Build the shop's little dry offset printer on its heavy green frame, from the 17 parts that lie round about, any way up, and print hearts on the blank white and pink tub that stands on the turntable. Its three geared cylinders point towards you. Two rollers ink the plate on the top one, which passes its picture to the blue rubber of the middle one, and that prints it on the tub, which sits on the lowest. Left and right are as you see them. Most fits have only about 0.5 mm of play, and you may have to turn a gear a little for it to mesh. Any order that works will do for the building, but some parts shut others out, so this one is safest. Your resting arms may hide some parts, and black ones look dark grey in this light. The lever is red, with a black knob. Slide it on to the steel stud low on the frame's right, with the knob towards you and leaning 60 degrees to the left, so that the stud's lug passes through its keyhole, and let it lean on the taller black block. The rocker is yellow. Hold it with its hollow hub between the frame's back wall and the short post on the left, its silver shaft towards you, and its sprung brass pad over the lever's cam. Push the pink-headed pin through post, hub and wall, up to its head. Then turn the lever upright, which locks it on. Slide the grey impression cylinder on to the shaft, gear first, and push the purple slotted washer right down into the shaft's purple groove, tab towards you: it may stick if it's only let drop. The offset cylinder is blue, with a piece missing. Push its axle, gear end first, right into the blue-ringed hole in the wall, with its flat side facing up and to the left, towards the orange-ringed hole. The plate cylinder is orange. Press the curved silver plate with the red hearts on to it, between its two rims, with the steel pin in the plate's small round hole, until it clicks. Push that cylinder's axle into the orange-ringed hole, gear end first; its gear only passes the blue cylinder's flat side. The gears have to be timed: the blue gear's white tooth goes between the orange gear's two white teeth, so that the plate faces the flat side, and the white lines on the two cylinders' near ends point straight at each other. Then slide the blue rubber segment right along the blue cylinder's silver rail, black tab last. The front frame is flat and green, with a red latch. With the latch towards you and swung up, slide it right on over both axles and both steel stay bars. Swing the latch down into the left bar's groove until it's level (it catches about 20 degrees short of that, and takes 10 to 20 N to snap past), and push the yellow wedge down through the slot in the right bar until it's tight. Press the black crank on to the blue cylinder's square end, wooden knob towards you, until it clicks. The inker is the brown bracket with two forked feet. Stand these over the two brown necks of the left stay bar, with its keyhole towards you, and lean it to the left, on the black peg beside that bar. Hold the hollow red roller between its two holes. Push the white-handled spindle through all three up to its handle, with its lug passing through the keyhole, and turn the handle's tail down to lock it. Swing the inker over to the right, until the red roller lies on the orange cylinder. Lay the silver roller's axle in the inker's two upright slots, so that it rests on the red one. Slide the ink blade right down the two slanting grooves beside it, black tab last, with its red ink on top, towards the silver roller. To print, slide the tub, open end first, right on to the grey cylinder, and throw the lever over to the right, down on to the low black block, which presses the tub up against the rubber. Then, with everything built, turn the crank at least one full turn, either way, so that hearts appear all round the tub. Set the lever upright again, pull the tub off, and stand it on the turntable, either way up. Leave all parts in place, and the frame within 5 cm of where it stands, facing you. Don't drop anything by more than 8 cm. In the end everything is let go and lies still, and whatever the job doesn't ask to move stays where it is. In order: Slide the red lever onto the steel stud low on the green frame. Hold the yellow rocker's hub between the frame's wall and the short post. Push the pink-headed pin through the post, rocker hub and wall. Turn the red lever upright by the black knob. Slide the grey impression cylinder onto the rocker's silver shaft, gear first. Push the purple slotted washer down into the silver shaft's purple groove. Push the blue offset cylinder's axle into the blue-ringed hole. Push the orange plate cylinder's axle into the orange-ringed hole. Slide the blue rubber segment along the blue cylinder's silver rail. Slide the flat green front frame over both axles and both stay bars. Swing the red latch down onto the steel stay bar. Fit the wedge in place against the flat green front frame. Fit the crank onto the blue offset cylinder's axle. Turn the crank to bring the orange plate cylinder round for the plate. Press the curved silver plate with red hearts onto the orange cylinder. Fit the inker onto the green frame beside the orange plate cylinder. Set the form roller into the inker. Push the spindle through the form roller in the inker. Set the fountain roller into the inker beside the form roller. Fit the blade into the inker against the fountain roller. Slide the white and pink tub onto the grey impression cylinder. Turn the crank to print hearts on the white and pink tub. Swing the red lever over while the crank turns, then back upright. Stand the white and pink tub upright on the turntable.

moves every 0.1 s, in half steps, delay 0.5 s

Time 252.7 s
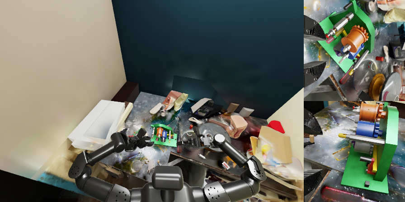C545 R559763368431571515572569506069e647706295 L499751374563566540559491420042e394703301

L488502500498504504500
L492500502498504501500
L493502500497502502500
L493502500
L495502499498504501500
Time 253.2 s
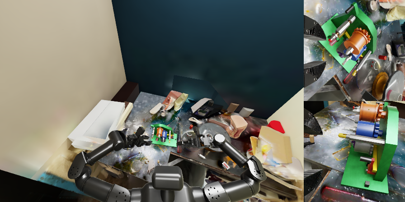C545 R559763368431571515572569506069e647706295 L495750375563569536557491418042e394702301

L495504499
L493502500499502503500
L495502499
L493500500498502501500
L495502499497504502500
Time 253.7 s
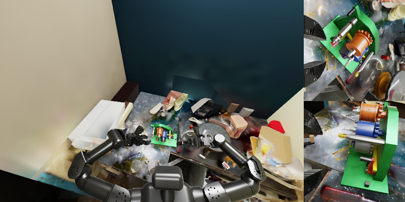C545 R559763368431571515572569506069e647706295 L493750376563570534555491417042e394701301

L494502501
L496502500
L495502499498502501500
L495502499
L496502500
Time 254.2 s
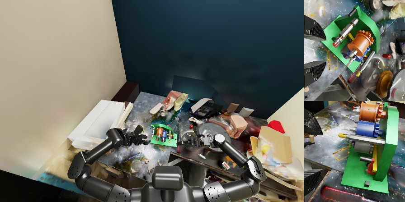C545 R559763368431571515572569506069e647706295 L491750376562571532554491416042e394701301

L498504497
L498504497
L500504496
L500504496
L501504497
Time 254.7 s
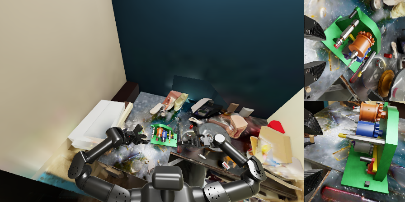C545 R559763368431571515572569506069e647706295 L490749377563572531553490416042e395701302

L501504497
L500504496
L500504496
L501504497
L501504497
L500504496
L500504496
L501504497
L501504497
L500504496
L500504496
L501504497
L501504497
L500504496
L500504496
L501504497
L501504497
L500504496
L500504496
L499504503e504500507
L498506520e506500515
L498512543500502500500e514500527
L496518563e520502537
L490526581500504500500e526502543
L482536590499506503500e531504549
L471548592498506508500e536506553
L464556589497508511500e542506554
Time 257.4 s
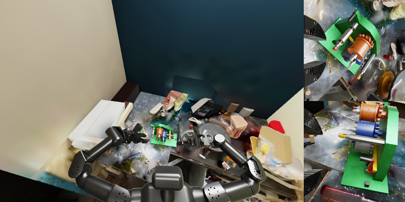C545 R559763368431571515572569506069e647706295 L489750381563571531552491415042e396701305

L455568581498510515500e545506552
L444576571494512522500e549506550
L438576556493514527500e551508551
L433572544492514530500e553508545
L427568530488514531500e551508542
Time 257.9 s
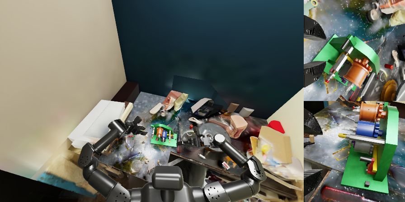C545 R559763368431571515572569506069e647706295 L483757405561574528547494412042e405701317

L427558518486512532500e549506536
L432546511488510531500e544506530
L442534504489508525500e537506522
L456524501491506520500e528506516
L473518498494502513500e518504510
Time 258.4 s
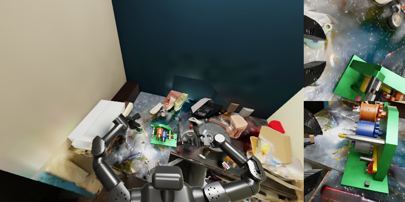C545 R559763368431571515572569506069e647706295 L467774419545588516536499407042e416703328

L492510495e508502505
L498506497
L501504497
L501504497
L502504496
